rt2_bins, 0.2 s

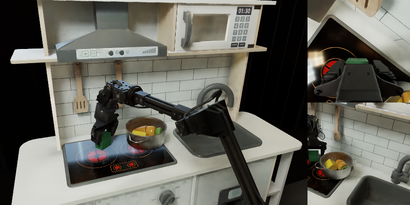R 432 186 98, 24 15 -96, 56 -83 0, 50. Camera -198 337 466, 83 -40 -39, -42 -91 3

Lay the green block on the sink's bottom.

0 128 128 127 128 128 128 1
